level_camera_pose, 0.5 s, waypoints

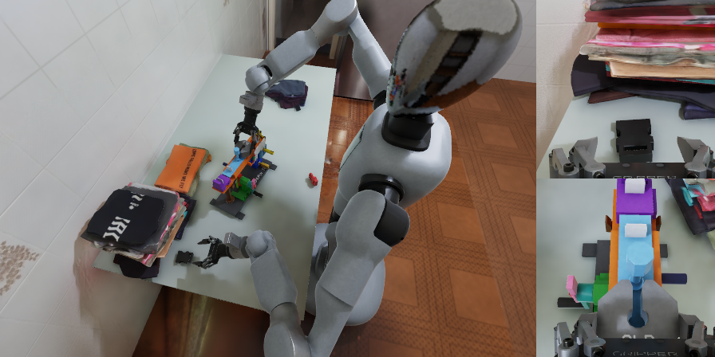R -109 817 712, -26 86 -44, -88 -1 48, 70. L -284 968 312, -87 49 8, 11 5 99, 77. Camera 1041, 0 82 57, 100 0 0
R473704428474586456412499548070 L429742328413549508511505599077

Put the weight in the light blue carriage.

R473704428474586456412499548030 L429744327414550506507500600078
